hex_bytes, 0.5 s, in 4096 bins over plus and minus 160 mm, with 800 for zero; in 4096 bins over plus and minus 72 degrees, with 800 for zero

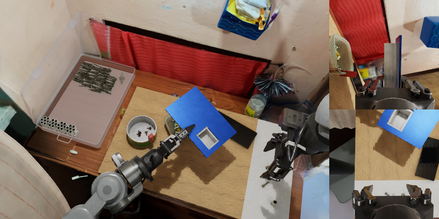R 270 713 248, -16 99 5, 29 1 96, 79. L 77 718 355, 76 -3 65, 12 -98 -18, 34. Camera 896, 0 86 51, 100 0 0

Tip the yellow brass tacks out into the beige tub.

8008008008008008001A242F51835880D80B720FFF
